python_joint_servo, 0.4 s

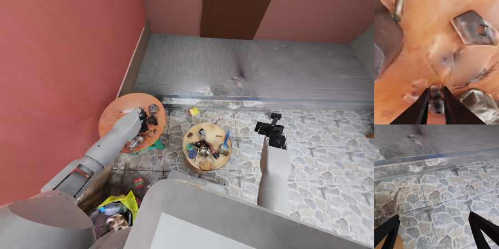R joints 6 -8 -1 97 1 -41 -1, 590 -297 223, 77 -11 -63, -1 -99 15, 89. L joints -11 39 -9 -86 -50 43 75, 361 484 86, -13 16 -98, -80 -61 0, 19. Torso joints -353. Base. Head 18 66. Camera 140 78 940, 39 12 -91, 30 -95 0
right.servo_j([0.109, -0.136, -0.018, 1.698, 0.012, -0.709, -0.012])
right.gripper.move(0.089)
left.servo_j([-0.185, 0.689, -0.152, -1.496, -0.876, 0.750, 1.303])
left.gripper.move(0.019)
torso.move(-0.353)
base.move(0.000, 0.000, 0.000)
head.move(0.307, 1.157)

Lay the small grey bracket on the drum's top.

left.servo_j([-0.182, 0.684, -0.110, -1.553, -0.963, 0.760, 1.401])
left.gripper.move(0.000)
head.move(0.307, 1.160)
